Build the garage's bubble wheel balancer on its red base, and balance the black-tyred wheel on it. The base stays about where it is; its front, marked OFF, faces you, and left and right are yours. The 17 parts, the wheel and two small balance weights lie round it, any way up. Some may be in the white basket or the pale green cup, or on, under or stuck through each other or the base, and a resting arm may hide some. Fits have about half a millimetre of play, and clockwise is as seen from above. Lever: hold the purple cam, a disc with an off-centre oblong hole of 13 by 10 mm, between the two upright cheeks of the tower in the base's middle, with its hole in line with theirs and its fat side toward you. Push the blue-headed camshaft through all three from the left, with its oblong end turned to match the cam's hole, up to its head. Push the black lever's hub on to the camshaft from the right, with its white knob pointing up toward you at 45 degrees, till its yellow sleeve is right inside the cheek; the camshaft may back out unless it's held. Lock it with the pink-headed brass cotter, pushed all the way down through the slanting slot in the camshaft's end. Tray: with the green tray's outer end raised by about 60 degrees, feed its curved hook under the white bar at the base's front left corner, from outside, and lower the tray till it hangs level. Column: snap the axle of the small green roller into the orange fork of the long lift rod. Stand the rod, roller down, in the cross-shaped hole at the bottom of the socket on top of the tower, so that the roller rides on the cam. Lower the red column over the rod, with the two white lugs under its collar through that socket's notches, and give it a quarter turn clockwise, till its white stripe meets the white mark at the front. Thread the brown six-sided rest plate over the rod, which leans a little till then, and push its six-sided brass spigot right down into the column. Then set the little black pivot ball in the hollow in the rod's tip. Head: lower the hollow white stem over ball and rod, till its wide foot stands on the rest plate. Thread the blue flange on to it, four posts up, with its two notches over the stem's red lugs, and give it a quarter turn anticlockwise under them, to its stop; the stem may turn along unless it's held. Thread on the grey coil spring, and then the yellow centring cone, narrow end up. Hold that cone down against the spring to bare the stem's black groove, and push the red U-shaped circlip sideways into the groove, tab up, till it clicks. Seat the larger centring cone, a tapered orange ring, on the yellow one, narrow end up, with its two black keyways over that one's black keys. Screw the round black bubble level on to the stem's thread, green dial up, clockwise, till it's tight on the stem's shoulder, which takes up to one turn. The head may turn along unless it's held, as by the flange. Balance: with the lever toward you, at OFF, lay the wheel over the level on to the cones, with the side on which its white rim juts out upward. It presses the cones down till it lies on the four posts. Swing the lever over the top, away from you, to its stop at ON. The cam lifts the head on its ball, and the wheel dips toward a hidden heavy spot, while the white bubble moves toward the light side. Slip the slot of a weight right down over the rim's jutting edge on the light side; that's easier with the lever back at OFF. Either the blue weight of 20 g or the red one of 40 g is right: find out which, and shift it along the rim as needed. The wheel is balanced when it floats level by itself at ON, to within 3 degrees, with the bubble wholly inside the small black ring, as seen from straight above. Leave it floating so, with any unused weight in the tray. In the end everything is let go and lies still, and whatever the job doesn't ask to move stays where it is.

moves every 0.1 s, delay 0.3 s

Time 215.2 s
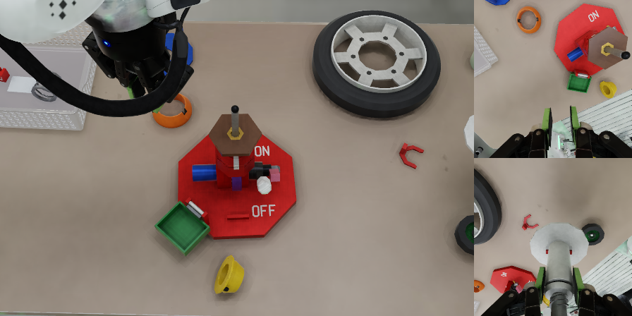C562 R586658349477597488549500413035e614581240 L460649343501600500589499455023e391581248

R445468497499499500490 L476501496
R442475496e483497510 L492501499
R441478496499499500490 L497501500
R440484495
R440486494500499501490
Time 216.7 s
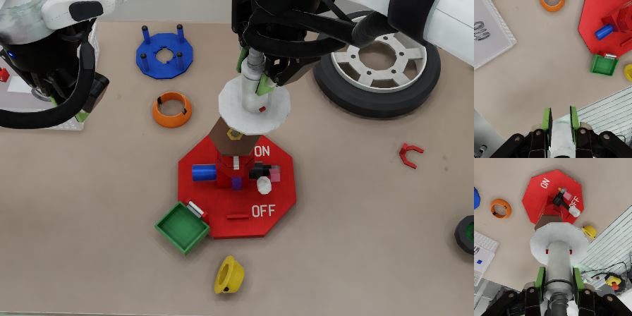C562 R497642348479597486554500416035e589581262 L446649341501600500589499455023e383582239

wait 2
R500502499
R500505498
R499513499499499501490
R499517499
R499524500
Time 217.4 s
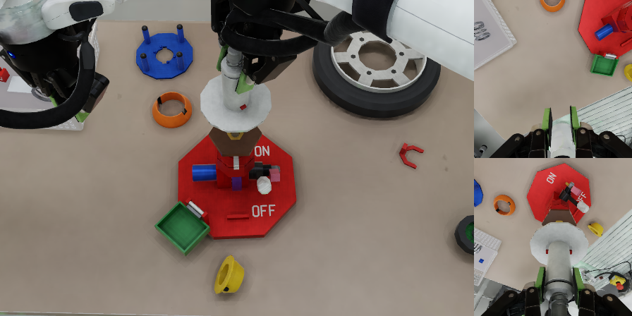C562 R496644348478597486554500416035e586582265 L446649341501600500589499455023e383582239

R500527500
R499528500
R499527500
R499520500
R499514500
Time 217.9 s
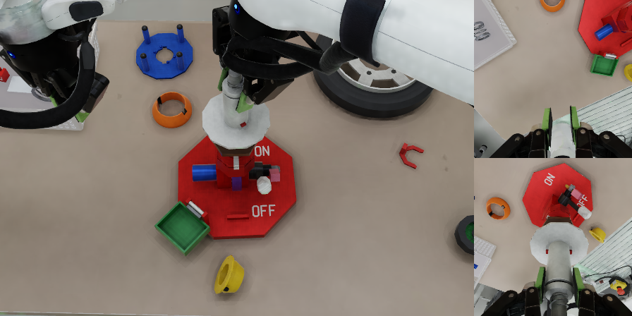C562 R496655348478596485555499416035e586582265 L446649341501600500589499455023e383582239

R499506500
R499504500
R499503500
R499502500
R499502500
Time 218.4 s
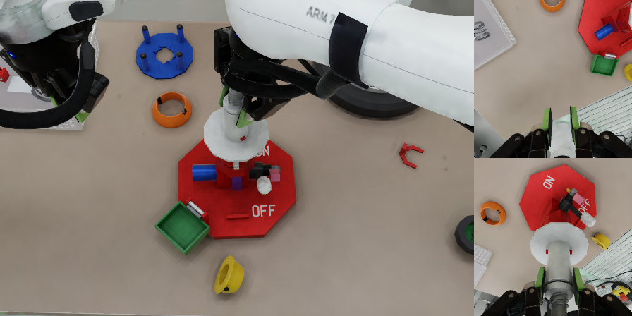C562 R496662348478596485555500416035e586582265 L446649341501600500589499455023e383582239

R499502500
R499502500
R499502500
R499502500
R500502500
R500502500
R500502500
R500502500
R500502500
R500502500
R500502500500500500516
R500502500500500500516
R500502500500500500516
R500500500500500500511
R500496500
R501498499
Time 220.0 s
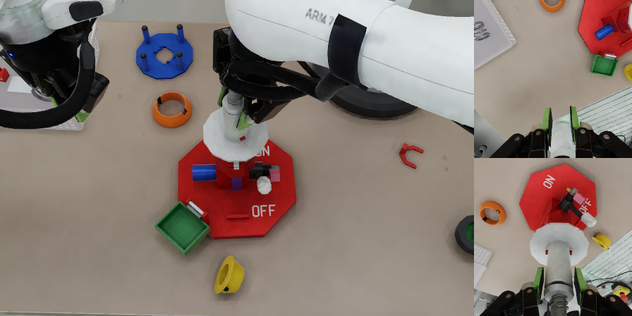C562 R496663348478596485555500416048e586582265 L446649341501600500589499455023e383582239

hold
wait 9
R501494501
R502489502
R505477504
R508469506
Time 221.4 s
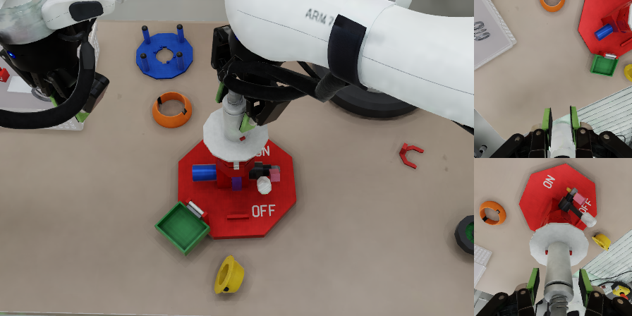C562 R496662348477596485555500416051e586582265 L446649341501600500589499455023e383582239

R511467509500501500479
R513470512500501501479
R516491524499504503481
R519507534497506506490
R512527545497508509500
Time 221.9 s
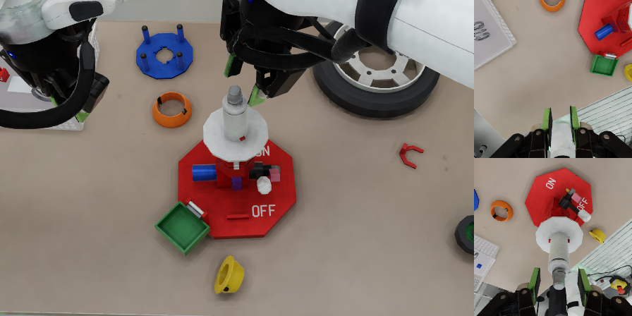C562 R500647351476596486554501416040e587583266 L446649341501600500589499455023e383582239

R502534547497509510500
R489539544497509509500
R484540543497508509500
R477539542498508510500
R475539540498509510500
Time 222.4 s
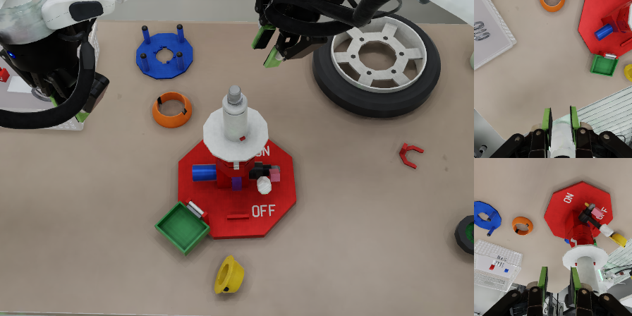C562 R505660372461591485539502408029e584586275 L446649341501600500589499455023e383582239

R471538537498509509500
R469539537497509509500
R467539536497509510500
R467539536498509510500
R468537534498509509500
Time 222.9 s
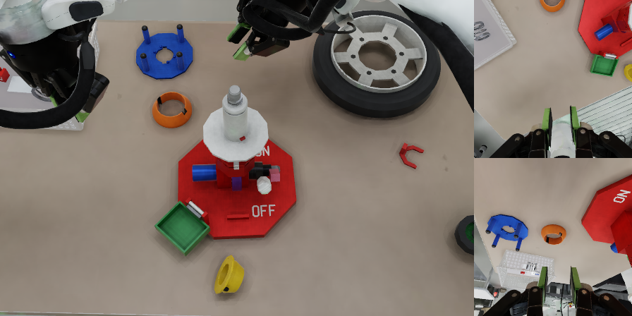C562 R490684394442581490520502402029e574600294 L446649341501600500589499455023e383582239

R468535533498508508500
R478525525499506506500
R486516517500504504500
R494503506
R497500502
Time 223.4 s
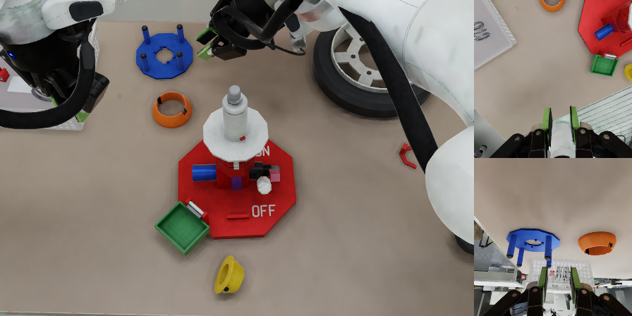C562 R477702409430572496506500400029e568614306 L446649341501600500589499455023e383582239

hold
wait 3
R495504501
R492507500
R487513500
R484516500
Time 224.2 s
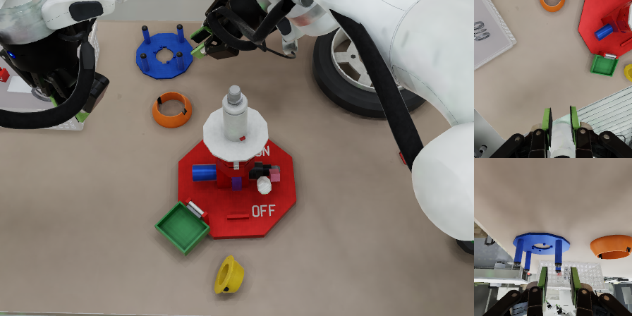C562 R476702410429571497505501400029e566618309 L446649341501600500589499455023e383582239

R483515501
R486512501
R491507501
R495504500
R498502500500500500470
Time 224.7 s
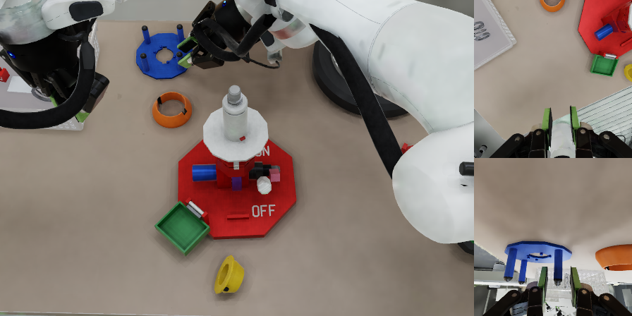C562 R468710410430571497505501400029e563623310 L446649341501600500589499455023e383582239

R499500500500500500470
R499500501500500500473
R499500500500500500481
R500501500500500500487
R500501500500500500487
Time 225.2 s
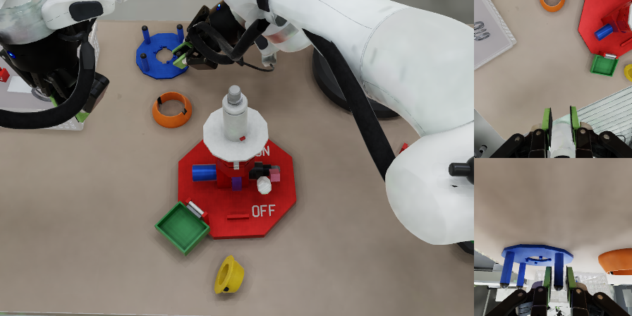C562 R467711410430571497505501400013e562625311 L446649341501600500589499455023e383582239

R500501500500500500487
hold
R500495500
R500490500
R501473499500499500490
R502460498500497500490
R504447495499495500490
R505444493499494500490
R508441490500493499490
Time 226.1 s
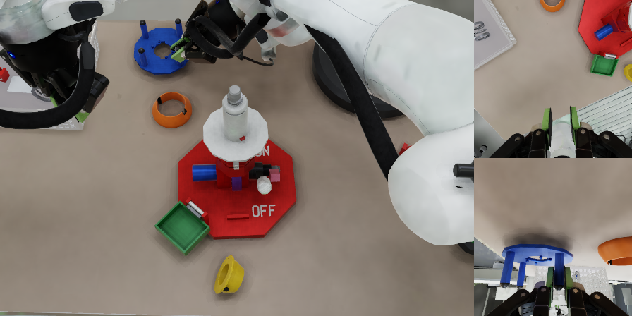C562 R467699410429571495508501400013e564621309 L446649341501600500589499455023e383582239

R509441487500493499490
R511443483499493500490
R513444482499492500490
R516446478500492499490
R517447475500493499490
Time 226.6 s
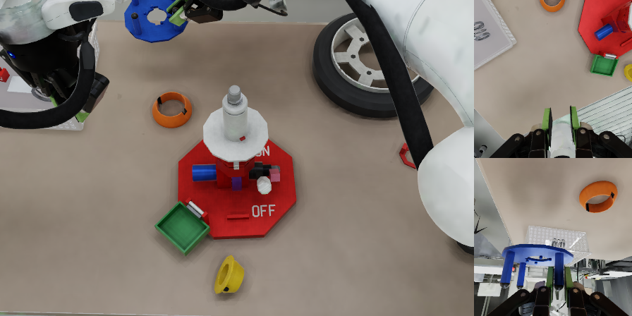C562 R471668403430570486521501402013e569611304 L446649341501600500589499455023e383582239

R520452469500493500490
R524456466500493500490
R527463461500493500490
R527467456500493500490
R530477452500492500490
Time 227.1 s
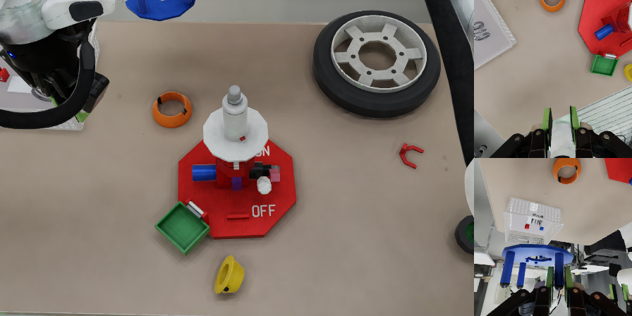C562 R480643388433571476534501406013e576599294 L446649341501600500589499455023e383582239

R532483451500492500490
R533492450500493500490
R533497449500493500490
R531507450500493500490
R530512453500494500490
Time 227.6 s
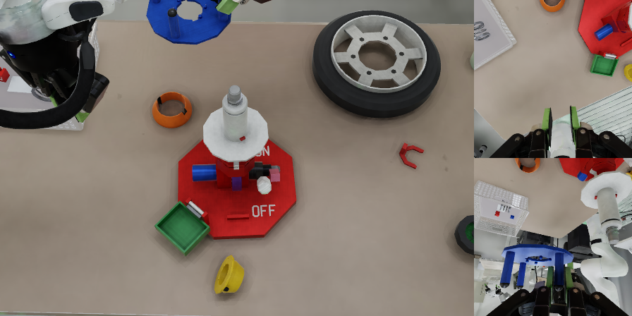C562 R494632365437570467546501411013e585587279 L446649341501600500589499455023e383582239

R521513467501496500490
R514509479501497500490
R505504493
R502502498
hold
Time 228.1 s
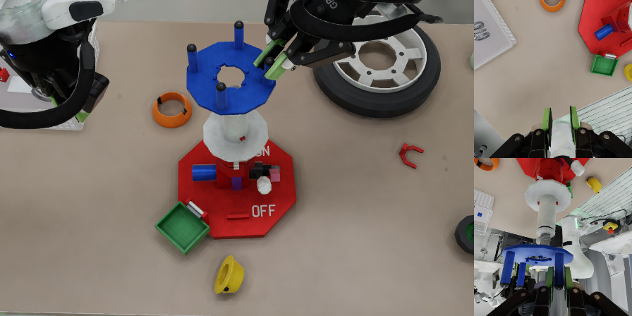C562 R506637345440571462555501416013e593581263 L446649341501600500589499455023e383582239

R501498500
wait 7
R500504499
R500508499
R500514500
R499515500
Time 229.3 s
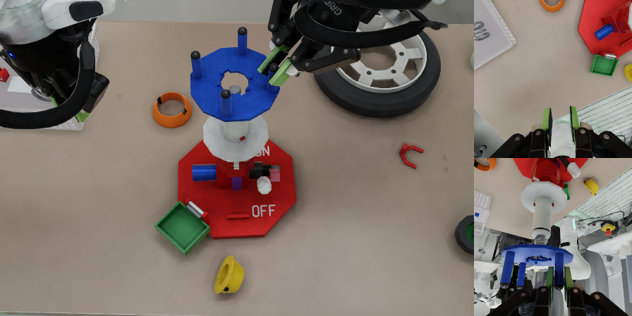C562 R507638345441571461555501417013e594581262 L446649341501600500589499455023e383582239

R498514500
R498511500
R498508501
R498507501
R497507501
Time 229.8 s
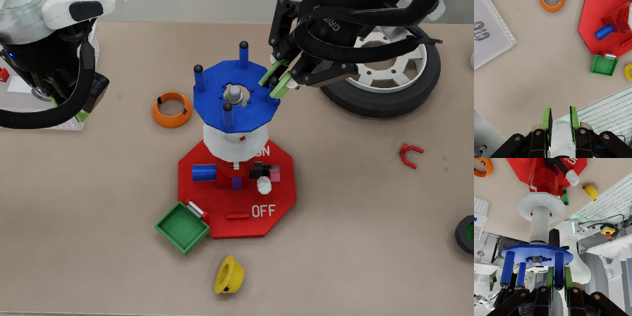C562 R507645345441571461555500417013e594581262 L446649341501600500589499455023e383582239

R498508500
R498506500
R498505500
R498503501
R498502501
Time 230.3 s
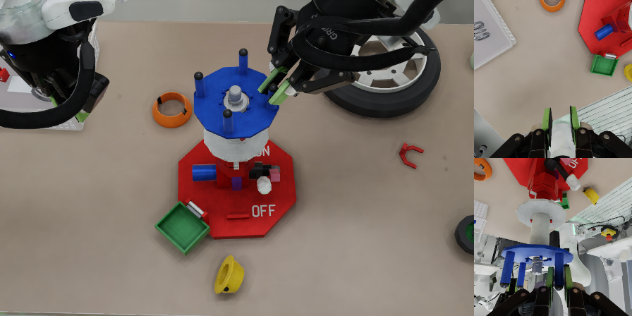C562 R507648345441571461555501417013e594581263 L446649341501600500589499455023e383582239

hold
hold
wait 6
R500506500
R500512500
R501521499
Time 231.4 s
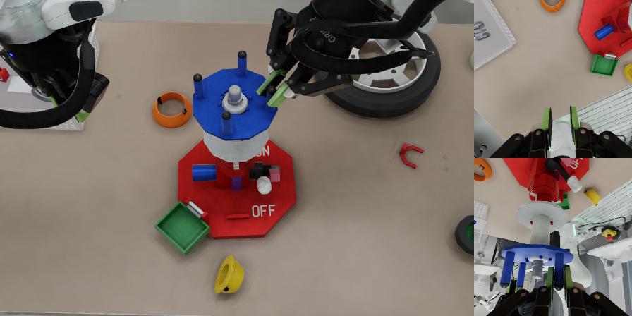C562 R506648345441571461555501417013e593581263 L446649341501600500589499455023e383582239

R501522499
R501518499
R500514500
R500511500
R500511499
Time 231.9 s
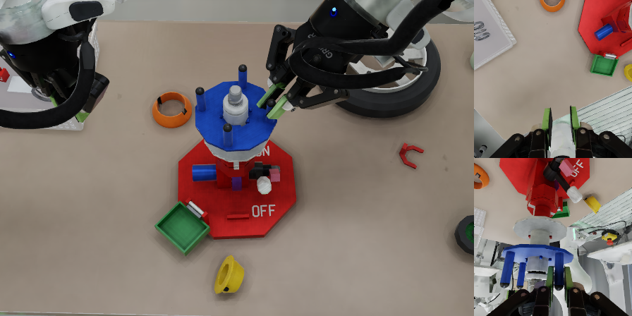C562 R507658345441571461555501417013e593581264 L446649341501600500589499455023e383582239

R501509499
R501507499
R500507500
R500508500
R500506500
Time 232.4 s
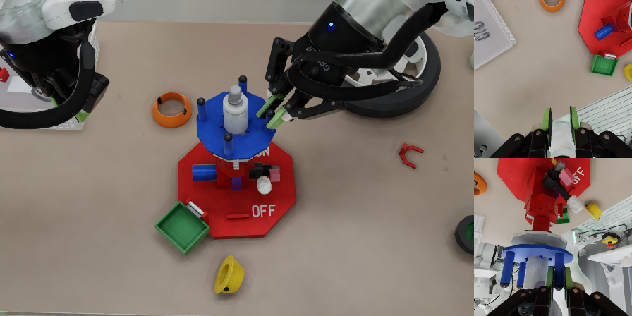C562 R507662345441571461555501417013e592582265 L446649341501600500589499455023e383582239

R500504499
R500502499
R501502499
hold
hold
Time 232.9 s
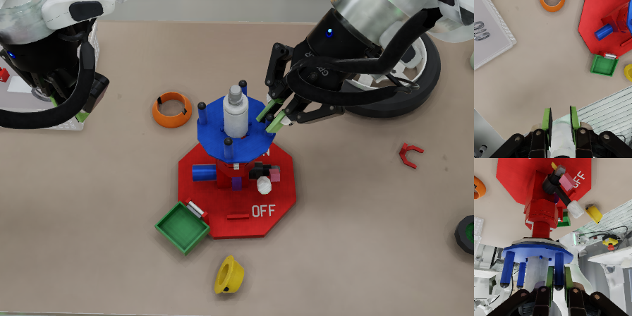C562 R507665345441571461555501417013e592582266 L446649341501600500589499455023e383582239

hold
L507498498501500499525
L514497495502500498525
L533495493504500497522
L545495493506499497514
L554495496507499497505
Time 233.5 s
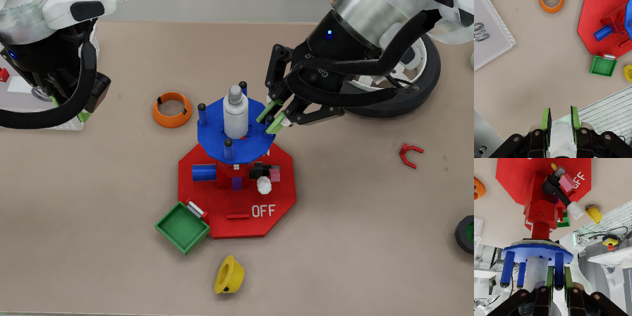C562 R507665345441571461555501417013e592582266 L448648340502600502589499454034e384582239

L554495500506499497500
L555495505506499497500
L555495507506499497500
L551496513506499497500
L546496518506499498500
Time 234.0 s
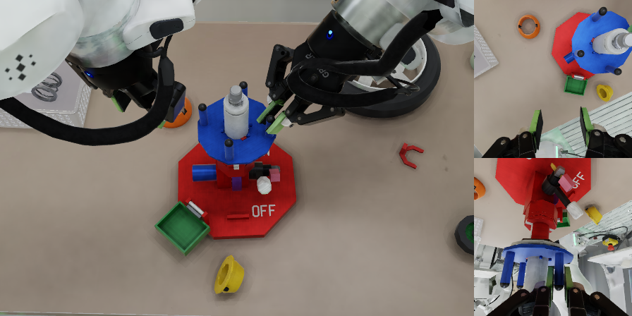C562 R507665345441571461555501417013e592582266 L475645339508599514589499455047e389581242

L532498517504500499500
L521498512503500499500
L507498506
L501499502
hold
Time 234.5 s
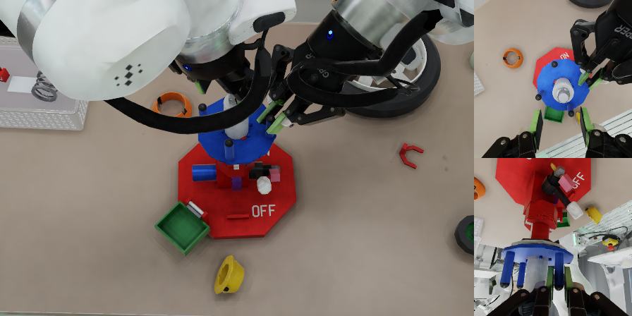C562 R507665345441571461555501417013e592582266 L495644346512597523590500455047e398581250

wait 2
L501504501
L501507501
L503513503
L504516504
L503517505
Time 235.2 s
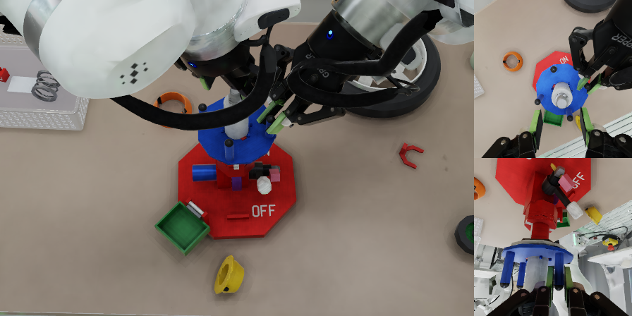C562 R507665345441571461555501417013e592582266 L495646346512597523590500456047e399581252

L503516504
L502514504
L502514504
L502510504
L501506503
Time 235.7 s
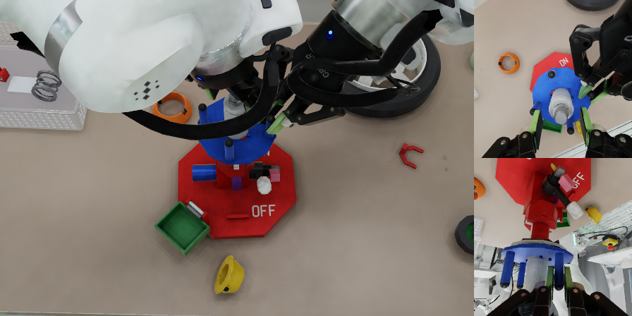C562 R507665345441571461555501417013e592582266 L497653348512597523590500456047e400581253

L501502502
hold
L500501501499499500460
L500501501499499500460
L501500501500500500460
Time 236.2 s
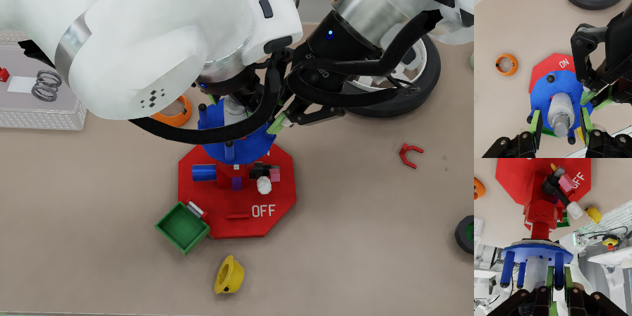C562 R507665345441571461555501417013e592582266 L497656349512597523590500456047e401581254

L501500500500500500464
L500500500500500500465
L500500500500500500465
L500500500500500500465
hold
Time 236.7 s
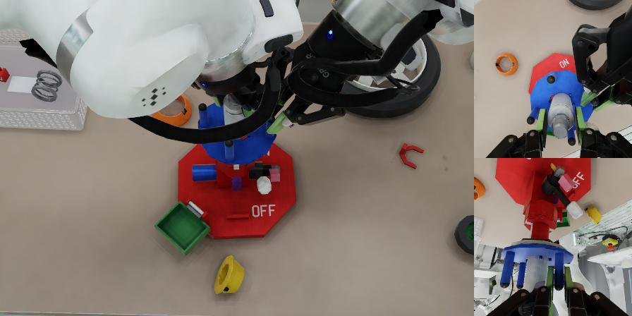C562 R507665345441571461555501417013e592582266 L497656349512597523590499456034e401581254

R499501500
R499502500
R499503500
R500504500
R499504500 L500500500500502500490
R499503500 L500500500500503500490
R499502500 L500500500500509500490
R500502500 L500500500500516500490
L500500500499518499490
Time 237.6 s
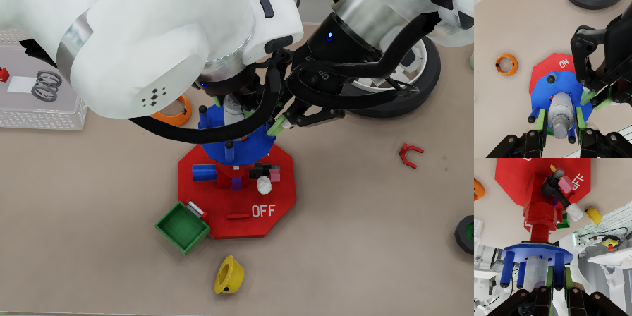C562 R507666344441571461555501417013e592582266 L497657349512597523589500455034e401581254

L500500500499519499490
L501500499500519499490
L501500499500519499490
L501500499500520499490
L500500499499519499490
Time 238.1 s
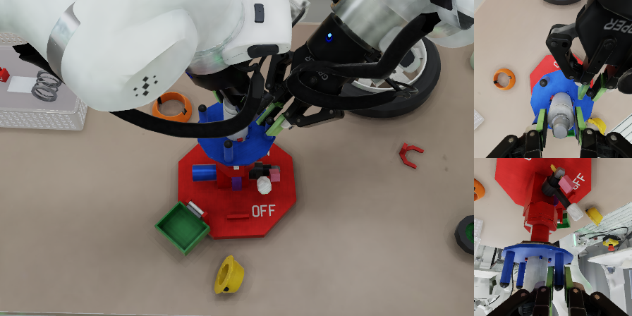C562 R507666345441571462555501417013e592582266 L497657349519597517567500426034e400581255

L500500499499519499490
L501500499499520500490
L501500499499519500490
L501500499499519500490
L500500499499519500490
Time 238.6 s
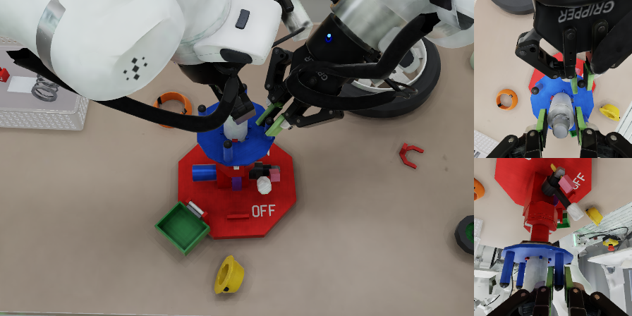C562 R507666344441571461555501417013e592582266 L497657349524597510540500408034e400581256

L500500499499519500490
L500500499499519500490
L500500499499520500490
L499500499499520500490
L499500499499519500490
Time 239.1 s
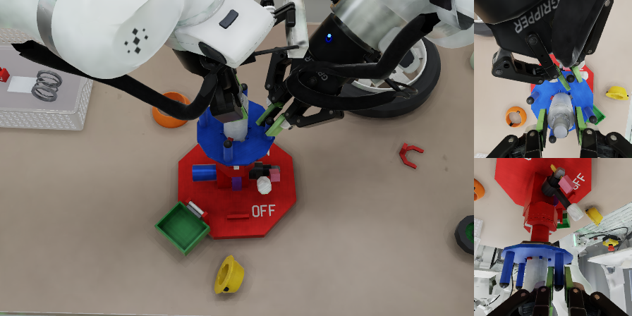C562 R507666344441571461555501417013e592582266 L497656348525597500502500400034e402581259

L499500499499519500490
L499500499499519500490
L499500499499519500490
L499500499499519500490
L499500499499515500490
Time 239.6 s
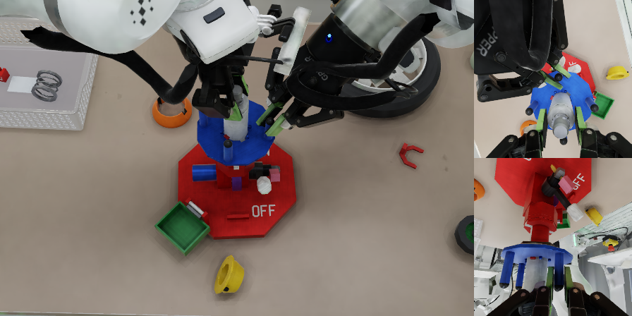C562 R507666345441571461555501417013e592582266 L497656348524597491467500406034e404582263

L499500499499510500490
L498500499500505500490
L498500499
L498500499
L498500499
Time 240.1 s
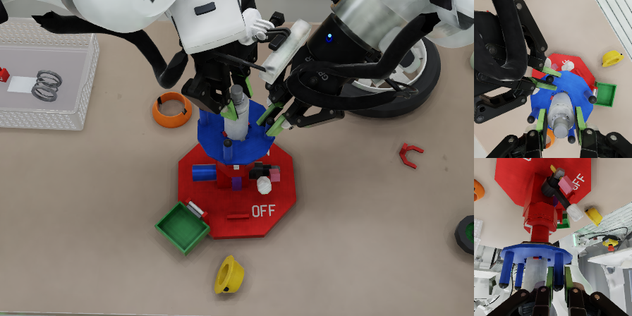C562 R507666344441571461555501417013e592582266 L497656348522597487450499413034e406583265

L498500499
L498500499
hold
hold
hold
hold
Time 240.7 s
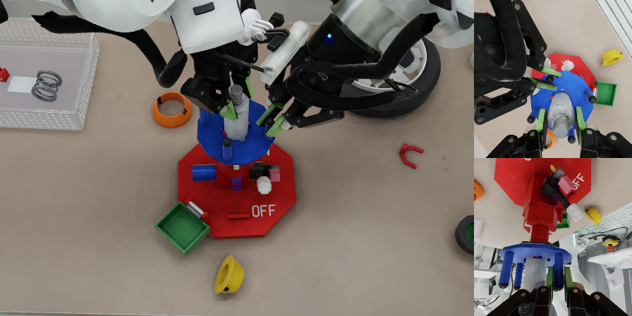C562 R507666344441571461555501417013e592582266 L497656348522597487449499414034e406583265

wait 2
R501501501499500500514 L500500499500500500514
R501501501499500500514 L500500499500500500514
R501501502500500500514 L500500500500500500514
R498496503501500501507 L503500502500499499509
R497494501 L504500502
R498498499 L503500501
L502500501
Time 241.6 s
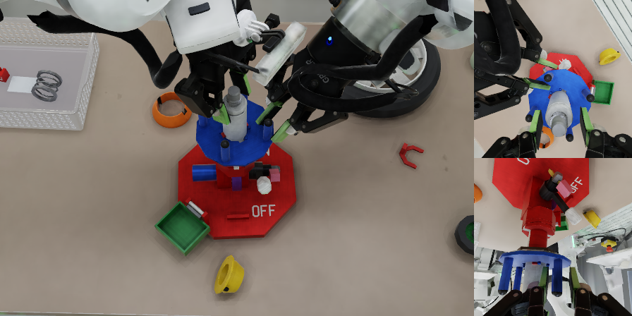C562 R507667345441571461556501417027e591582267 L496656348521597486449499414048e406583265

hold
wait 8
R504496502 L499494500
R507493504 L498489501
R517486507 L494477502500500501515
R524482509 L491469504500500501515
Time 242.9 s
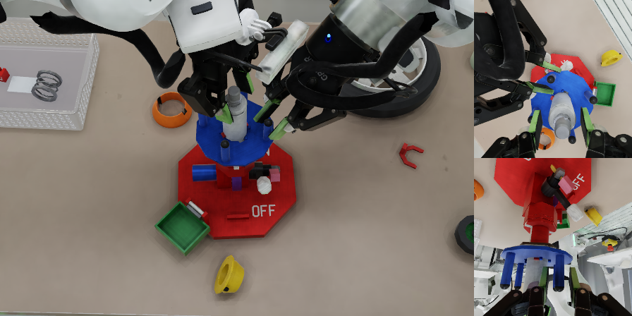C562 R507666345441570461556501417027e592582266 L497655348522596486449499414048e406583265

R537485506 L482475508499495501513
R544492502 L476488511498490501500
R536498498 L465511515496482501500
R524499497 L460523516495477501500
R508501497 L456530518495475501500
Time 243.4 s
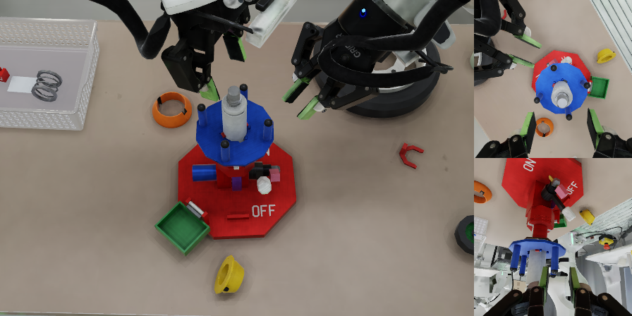C562 R523659349440570461555501417027e594581265 L489646353523596486460496408064e404582264

R504501498 L457529518495475501500
R501500498 L458527517495475501500
L457529518494474501500
L457529518494474501500
L458529519495475501500
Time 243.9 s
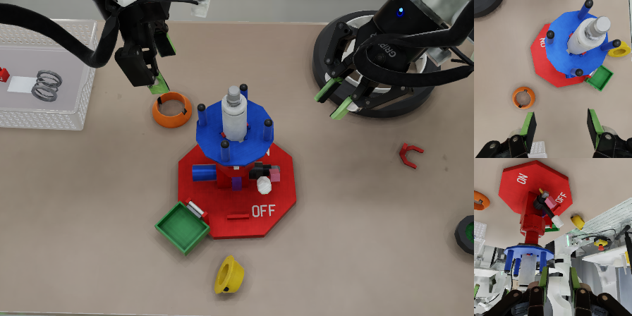C562 R527659348441570461556501417027e596581263 L465660363526596488508486401064e399582264

L459529519495475502500
L458529518494475502500
L458528519494475501500
L458528520495475501500
L458529519495475501500
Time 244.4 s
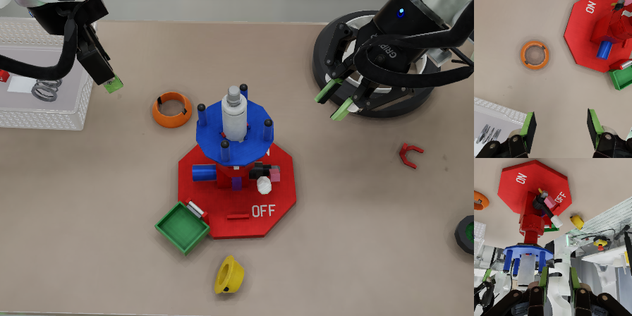C562 R527659348441571461556501417027e596581263 L442676374529595491554476419064e397582267

L459529519495474501500
L458529520495474502500
L458529519494475502500
L461527519494476501500
L460526520495477501500
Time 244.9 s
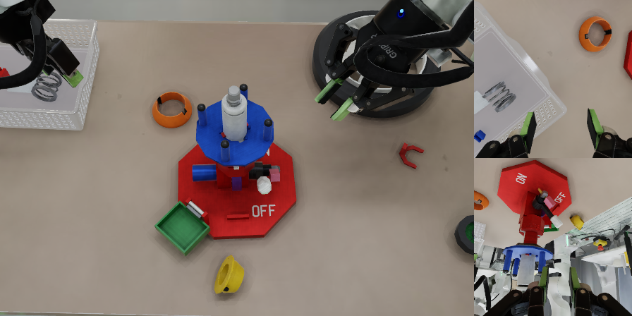C562 R527659348441571461556501417027e596581263 L421690384529595496584472453064e398585275

L472518514497484501500
L484511508498490501500
L496503503499495500500
L498501501
hold
